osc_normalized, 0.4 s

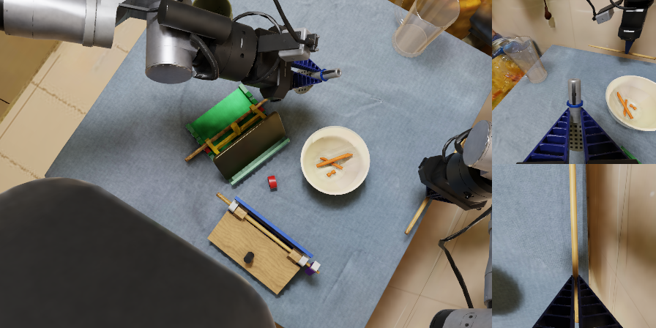R 430 -324 50, -1 -2 -100, -5 -100 3, 6. L 475 -17 172, 43 -75 -50, -89 -45 -10, 16. Camera 167 -56 904, 14 9 -99, 52 -85 0

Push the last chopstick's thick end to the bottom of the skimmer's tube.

[0.090, 0.252, 0.235, 0.104, -0.026, 0.035, 1.00, -0.186, 0.059, 0.001, -0.140, 0.241, 0.094, 1.00]
